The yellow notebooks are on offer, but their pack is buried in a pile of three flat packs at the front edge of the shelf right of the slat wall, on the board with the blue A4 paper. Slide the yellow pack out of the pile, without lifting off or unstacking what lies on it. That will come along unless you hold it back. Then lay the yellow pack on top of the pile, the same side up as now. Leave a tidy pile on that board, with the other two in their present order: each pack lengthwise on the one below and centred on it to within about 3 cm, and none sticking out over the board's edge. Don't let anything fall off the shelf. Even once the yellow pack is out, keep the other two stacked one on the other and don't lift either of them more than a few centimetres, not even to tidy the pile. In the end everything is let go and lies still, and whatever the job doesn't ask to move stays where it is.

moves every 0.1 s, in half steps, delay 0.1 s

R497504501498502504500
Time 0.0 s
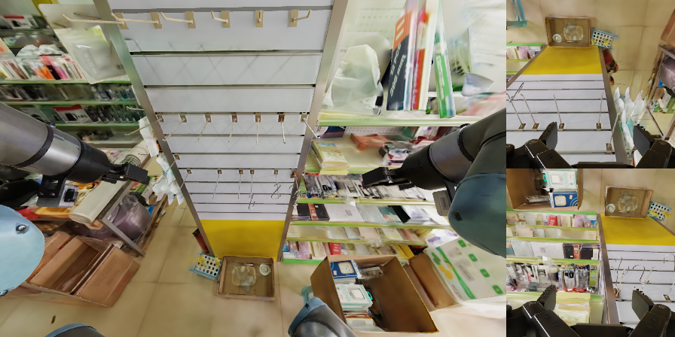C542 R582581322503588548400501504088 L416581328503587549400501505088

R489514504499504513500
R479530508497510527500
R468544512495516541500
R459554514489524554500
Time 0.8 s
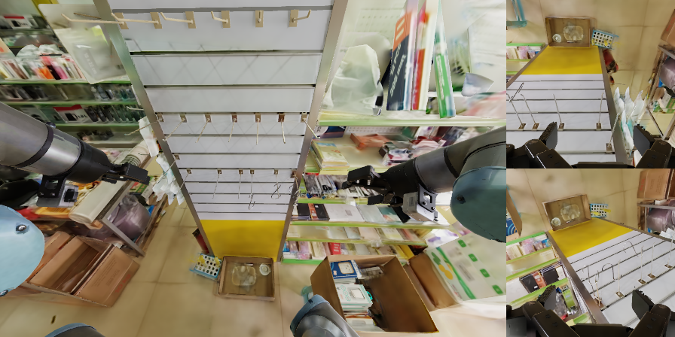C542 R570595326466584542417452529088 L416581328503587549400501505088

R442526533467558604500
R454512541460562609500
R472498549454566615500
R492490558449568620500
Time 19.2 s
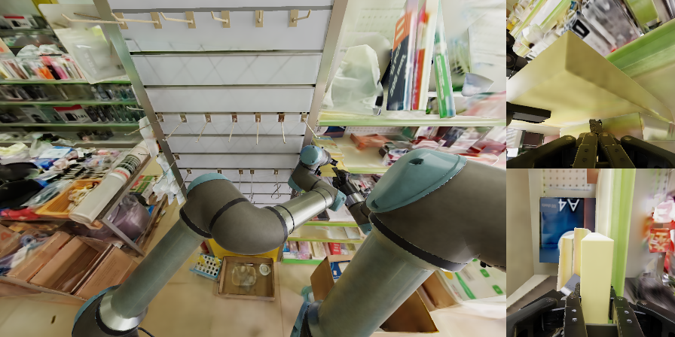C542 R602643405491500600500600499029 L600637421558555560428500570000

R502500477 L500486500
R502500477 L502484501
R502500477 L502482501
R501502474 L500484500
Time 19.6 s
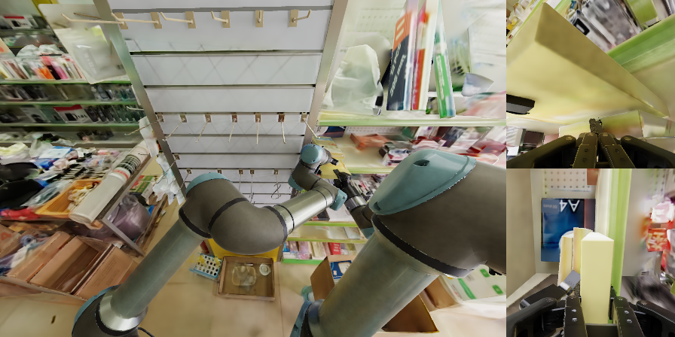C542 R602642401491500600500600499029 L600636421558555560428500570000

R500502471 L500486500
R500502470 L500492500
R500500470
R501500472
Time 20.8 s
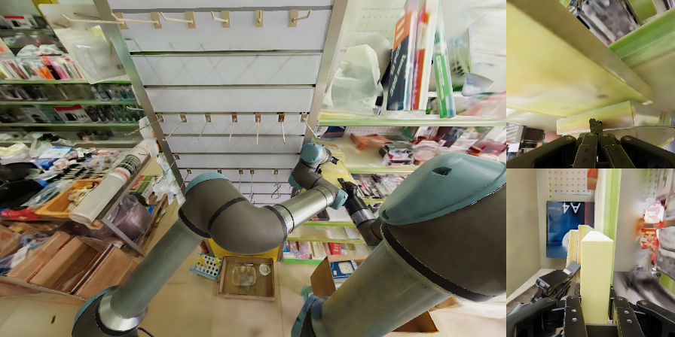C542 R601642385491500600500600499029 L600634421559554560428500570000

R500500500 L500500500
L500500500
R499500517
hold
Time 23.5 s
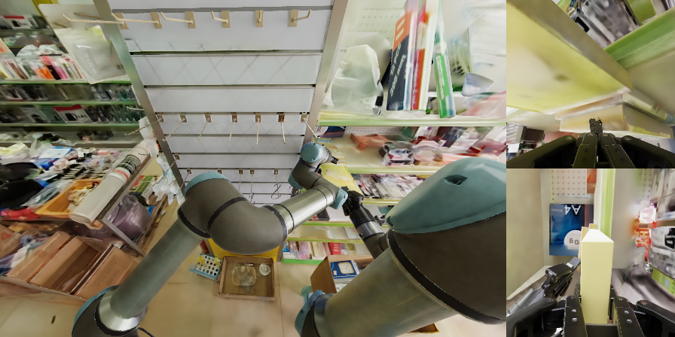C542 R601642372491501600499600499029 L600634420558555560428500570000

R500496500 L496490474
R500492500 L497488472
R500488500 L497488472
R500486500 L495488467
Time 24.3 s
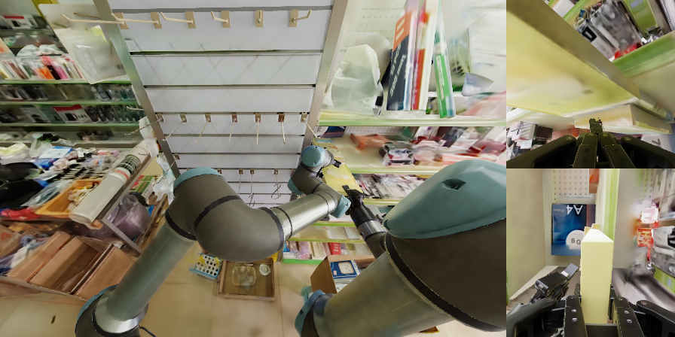C542 R601640372491501600499600499029 L597631410558555560428499570000

R500488500 L491490470
R500490500 L486490472
R500490500 L483490475
R500492500 L478492475
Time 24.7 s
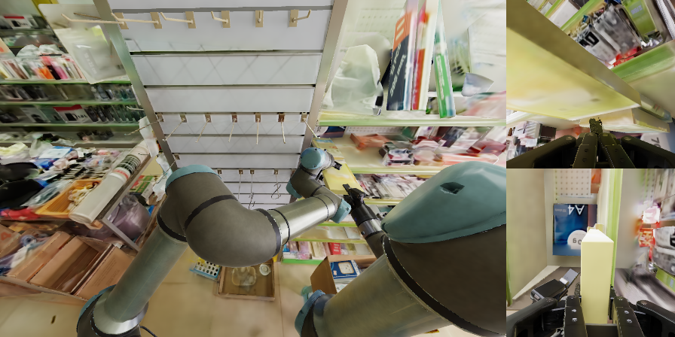C542 R600638372491501600499600499029 L595629405558555560428499570000

R502492501 L480492476501502498500
R502494501 L485494480
R500494500 L484494482
R500494500 L479496484
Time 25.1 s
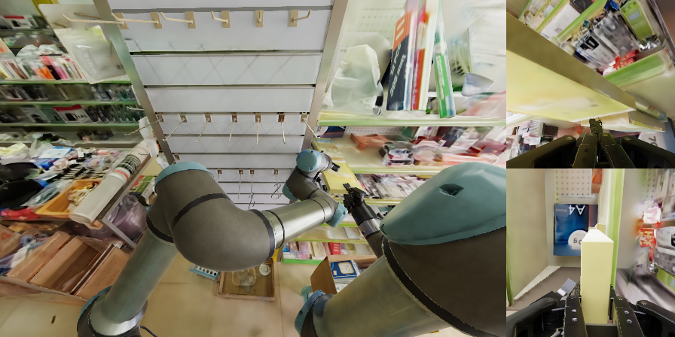C542 R601637372491501600499600499029 L591628401559554560429500570000

R500494500 L473496482500502500500
R500494500 L473496482
R500494500 L477496483
R500492500 L479496484500502500500
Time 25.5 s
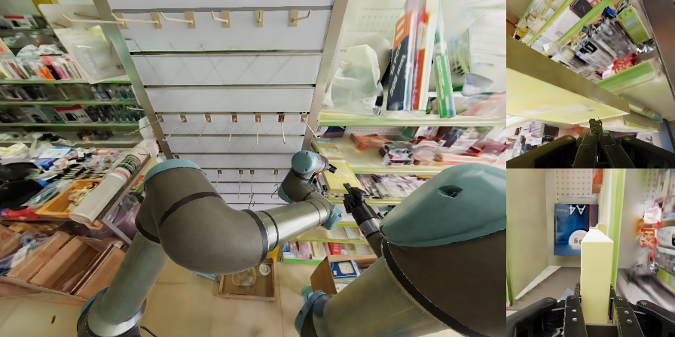C542 R601637372491501600499600499029 L586627398559554560429500571000

R502488501 L480496487
R500486500 L480496487500504500500
R500488500 L481496487
R500490500 L483496488
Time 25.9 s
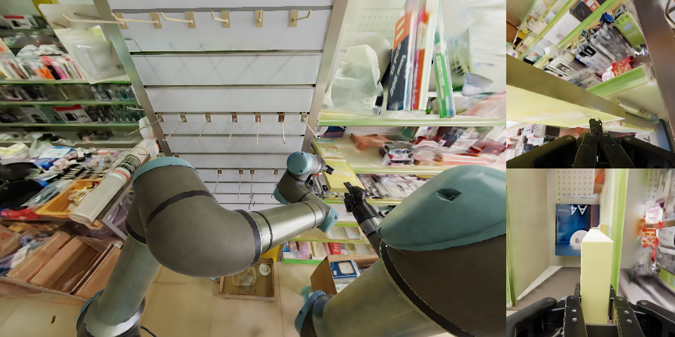C542 R601635372491501600499600499029 L583627396560555559430499572000

R502490501 L485496489
R502490501 L487496490
R500492500 L492498492
R500494500 L492498494
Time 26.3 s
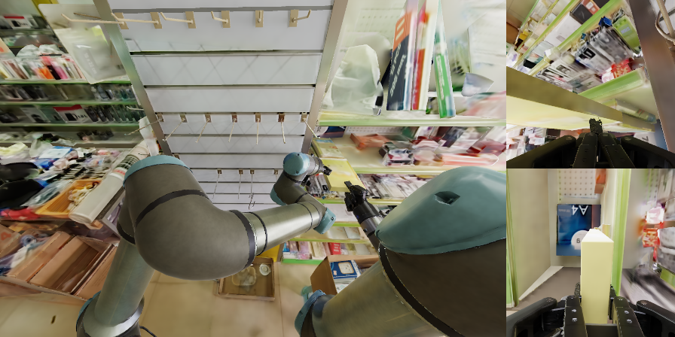C542 R601634372491501600499600499029 L580626394560555558431499572000

R500494500 L492498494
R500496500 L491498491
R500496500 L492498492499502497500
R500496500 L494498493
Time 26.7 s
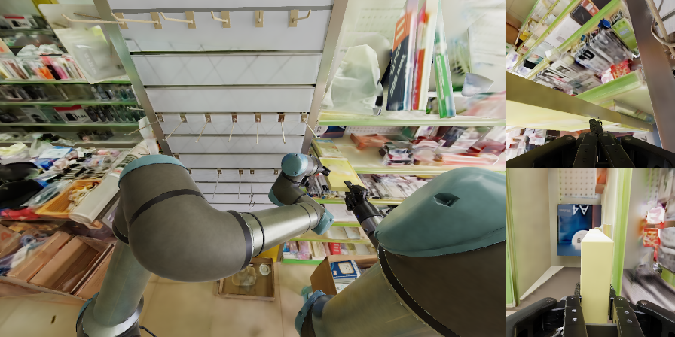C542 R601633372491501600499600499029 L578626393560555558431500572000

R500496500 L493498495
R500496500 L493498495
L493498495
R500496500 L495498496
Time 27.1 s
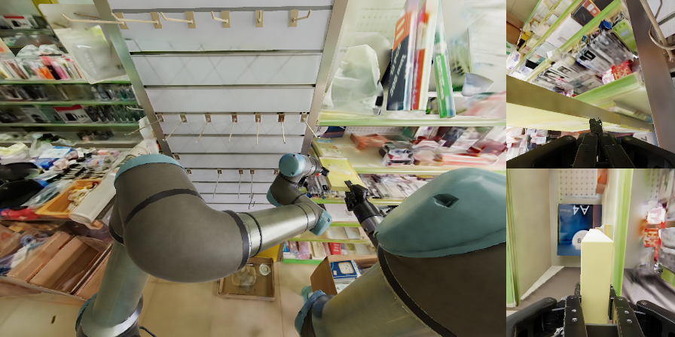C542 R601633372491501600500600499029 L577626392561554558431500572000

L497498497
L497500497
L495500496
L495500496
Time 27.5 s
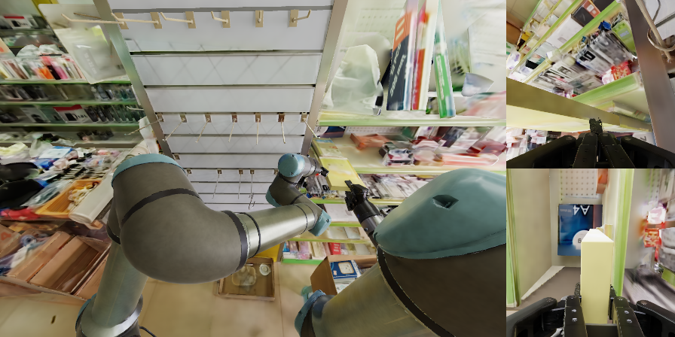C542 R601632372491501600500600499029 L576626392561554558431500572000

R500498500 L495498496
L495498496
L495498496
L495498496500502500500
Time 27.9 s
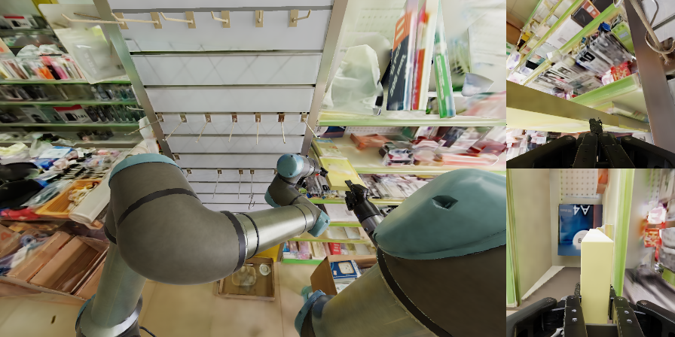C542 R601632372491501600500600499029 L575626391561554558431500572000

R500498500 L497498497
L497498497
hold
hold
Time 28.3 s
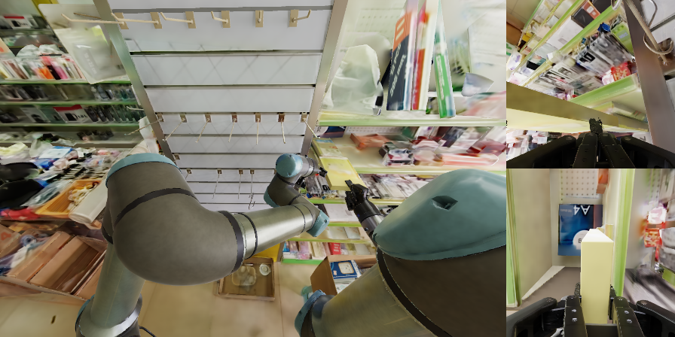C542 R601632372491501600500600499029 L575626391561554557432500573000

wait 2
R501488503 L496498494500500500514
R499476506 L490498489500500500511
R499476506 L490498489500500500510
R500486515 L491500490500500500511
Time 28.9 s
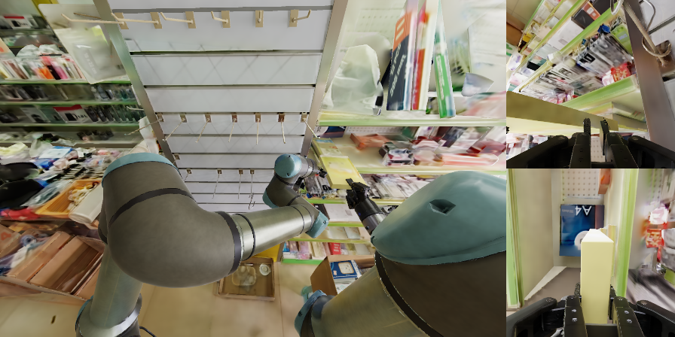C542 R601629373491501600500600499029 L573625390561554557432500573012

R503492523502498501490 L493500490500500500512
R503492532 L491498490500500500512
R503494528 L492498492
R502496529499498502490 L492498492500500500512
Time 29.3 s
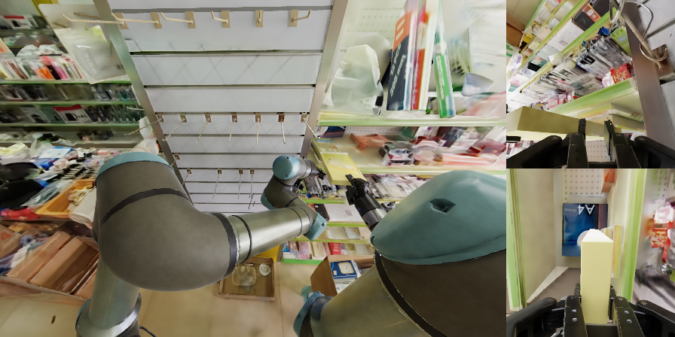C542 R601627377490500600499600500029 L572625388561554557432500573024

R502500529 L493498490500500500512
R503504534 L491498490500500500512
R503504532499498502490 L491498490
R501504522 L494500493
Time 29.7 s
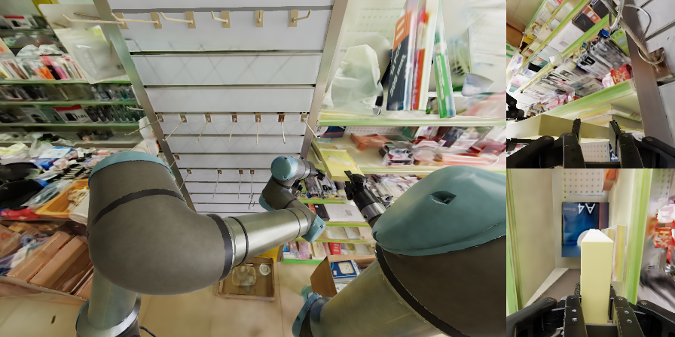C542 R602627382489500599499600500029 L570625386561554557432500573036

R501502522 L494498493500500500513
R501504527501498503490 L494498493500500500512
R504504535 L491498491500500500512
R503504534 L493500490
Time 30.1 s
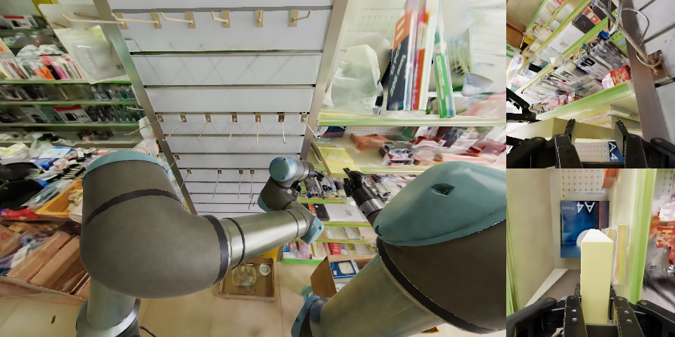C542 R603627387488499599497600500029 L569625385561554557432500573049

R500502524499498502490 L494500493
R500504524 L494498493500500500511
R502504525 L494498493500500500511
R503504532499498502490 L492498492500500500510
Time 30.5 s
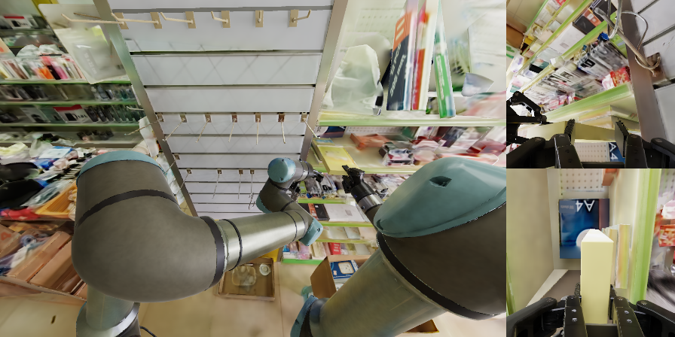C542 R603627392487499599496600500029 L568625384561554557432500573055

R503504532 L492500492
R502504525 L493500495
R500504524
R501504527499498502490
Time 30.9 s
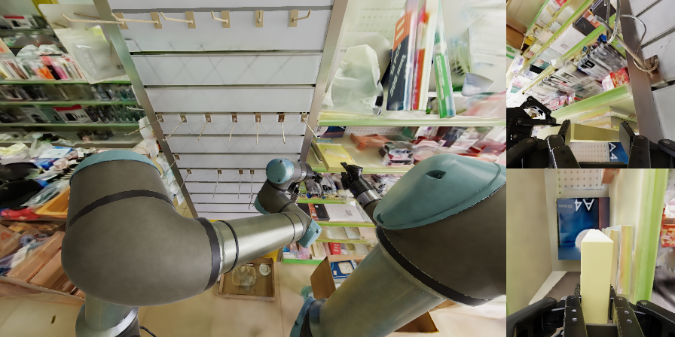C542 R604627397486499599496600500029 L567625383561555557432500573060

R503504532
R503506532500498504490
R500504524
R500504524
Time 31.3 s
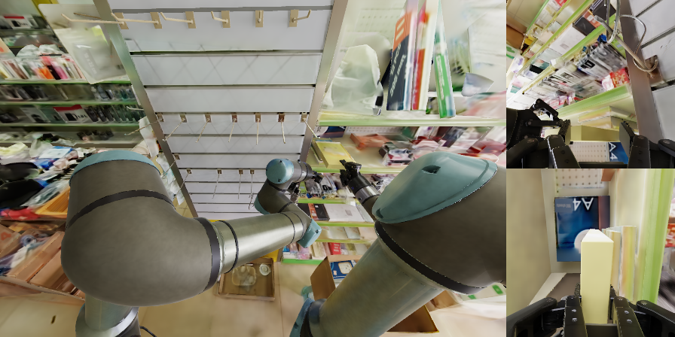C542 R605628402485499599494600500029 L567625383561554557432500573060

R503502528500498500490
R503504532
R503504534499496502490
R500504524
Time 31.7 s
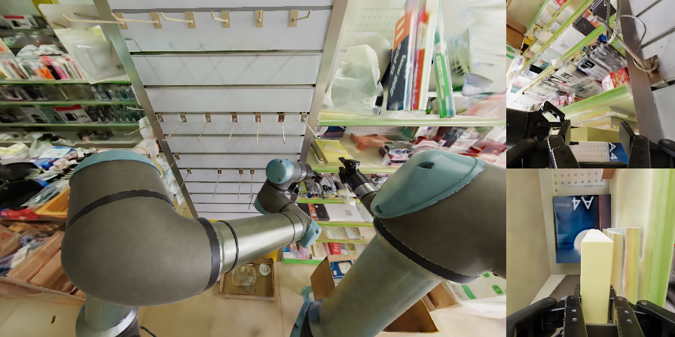C542 R605628407484499599494600500029 L567625383561554557432500573060

R502504525
R502504525
R503506532499498502490
R501506533
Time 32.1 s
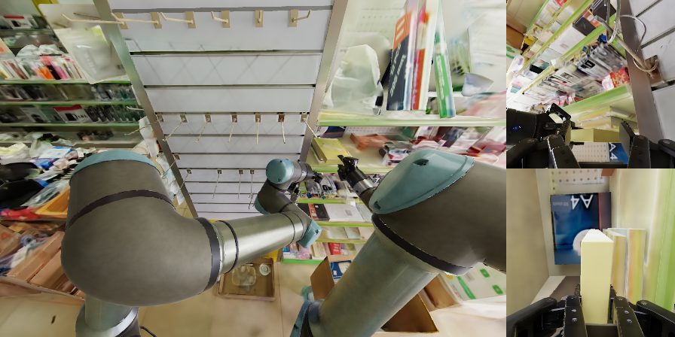C542 R606628412483499599493600500029 L567625383561554557432500573060

R501504522
R499506522501498503490
R502508525
R500508524
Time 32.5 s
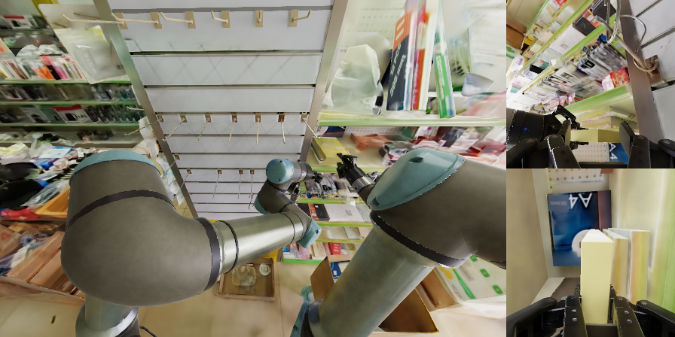C542 R607628417482499598492600500029 L567625383561554557432500573060

R498510519
R498514514
R499512513500500500514
R499508506500500500506
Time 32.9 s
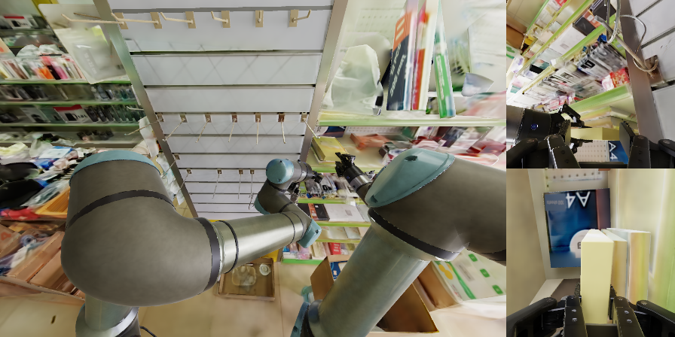C542 R607630420482498598491600500029 L567625383561554557432500573060

R497504501500500500515
R498506499497500501510
R499506488497500501508
R500506476
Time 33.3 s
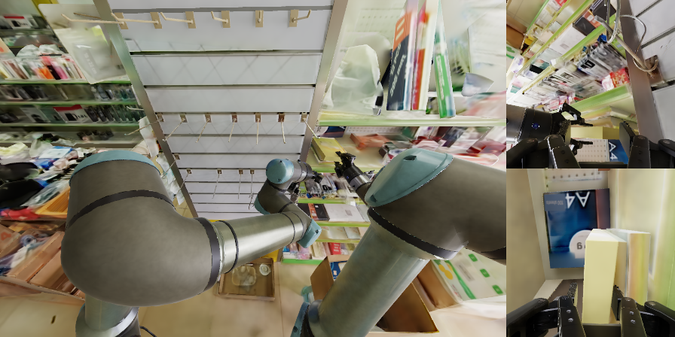C542 R607630420482499598491600500042 L567625383561554557432500573060

R500502471
R501500472
R501500474
R501500472
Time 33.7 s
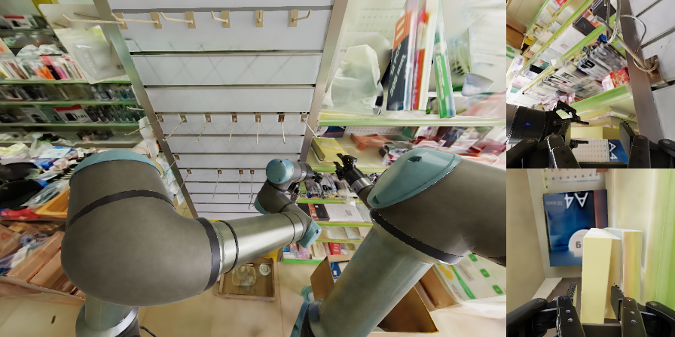C542 R607631416482499598491600499043 L567625383561554557432500573060

R500500476
R501500478
R500500480
R500500480
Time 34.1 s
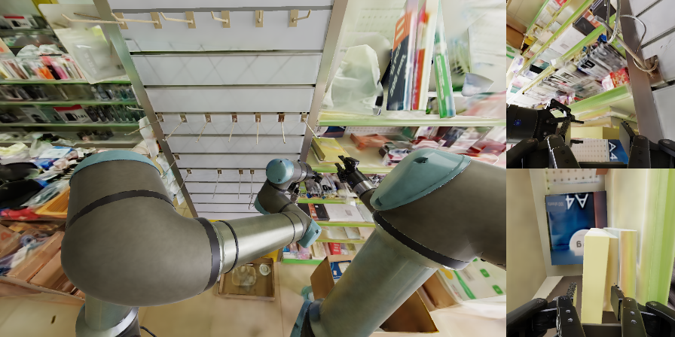C542 R607631412482499598491600499043 L567625383561554557432500573060

R500500485
R500494491501504498500
R499490497502506496500
R500486500501508494500
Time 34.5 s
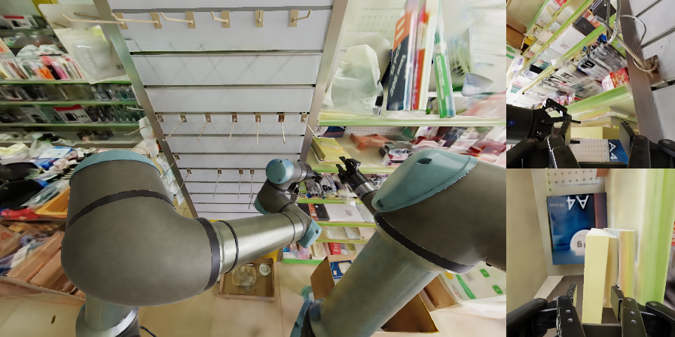C542 R607630409483499599492600500043 L567625383561554557432500573060

R498490499500508496500
R499490497500508496500
R499492497499506497500
R498494499
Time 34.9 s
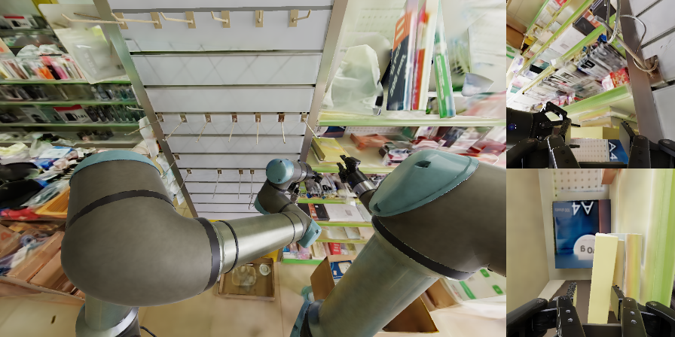C542 R607628409488499599495600500043 L567625383561554557432500573060

R496496500499504497500
R497494501
R497494501499506497500
R498496499
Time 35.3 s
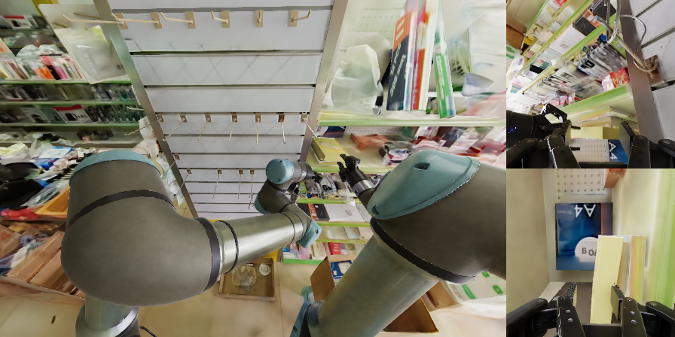C542 R607627410491500600496600500043 L567625383561554557432500573060

R497494501499504497500
R498496499
R497494501501504498500
R497494501501504498500
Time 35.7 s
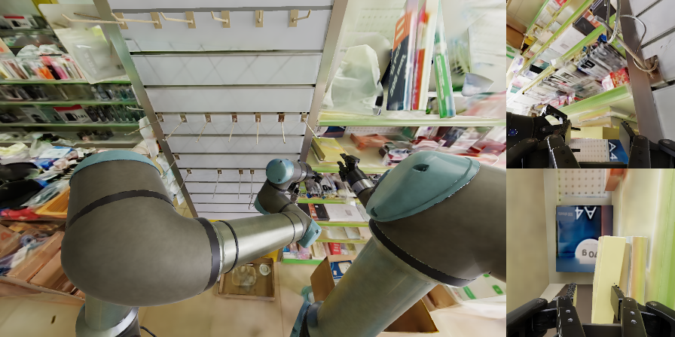C542 R607626410493500600497600500043 L567625383561554557432500573060

R497494501
R498496499499504497500
R498496499
R497496501499504497500
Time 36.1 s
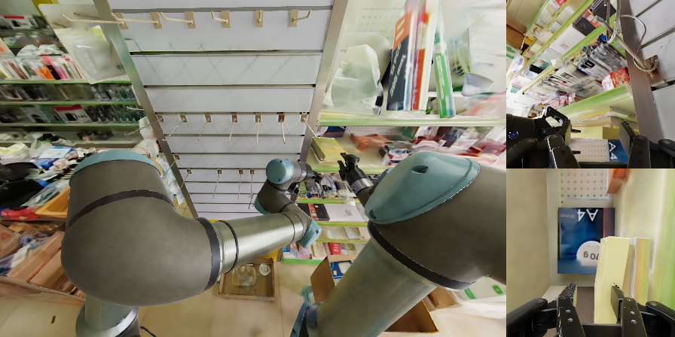C542 R607624410495500600498600500043 L567625383561554557432500573060

R497498501
R497498501
hold
hold
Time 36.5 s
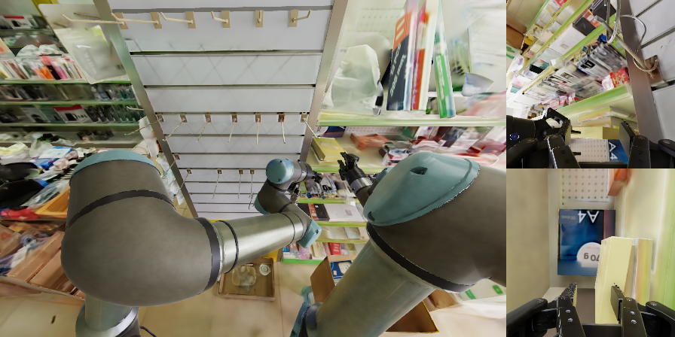C542 R607624410497500600499600500043 L567625383561554557432500573060

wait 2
R499500508
R498500514
R500500515
R501504513
R500504515
R499504517
